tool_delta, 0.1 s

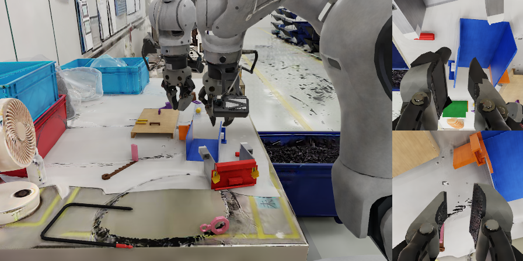R -46 296 900, 5 100 3, 88 -3 -48, 22. L 52 271 729, 1 98 20, -100 1 2, 15. Camera 400, 0 38 93, 100 0 0

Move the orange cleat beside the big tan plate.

R501488502499500512501 L482499510501496504501
